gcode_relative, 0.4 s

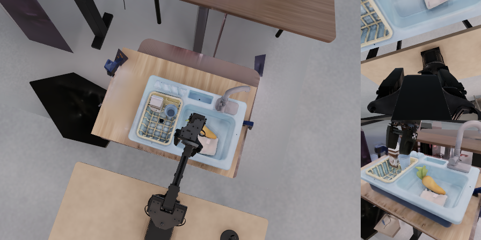R 219 -4 192, -45 9 -89, -32 -94 6, 51. Camera 117 -14 1180, 18 5 -98, 28 -96 0

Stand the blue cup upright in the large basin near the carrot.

G91 G1 X24.3 Y14.0 Z-9.9 A0.4 B-7.4 C-2.2 S28.1
